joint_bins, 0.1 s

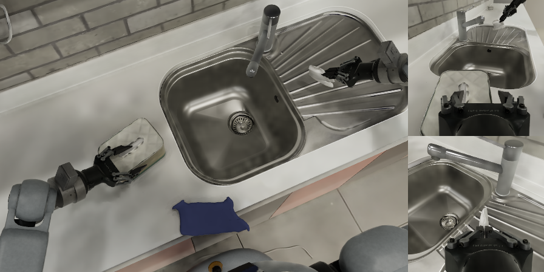R joints -10 0 -36 81 56 -19 -52, 505 -500 85, 57 44 -70, 62 -78 1, 3. L joints 35 -26 5 -102 -44 25 54, 475 111 100, 22 -84 -50, -97 -26 0, 69. Camera 113 66 1090, 32 -14 -94, -40 -92 0

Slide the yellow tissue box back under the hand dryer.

128 129 128 139 127 124 131 0 126 129 132 129 127 126 127 167
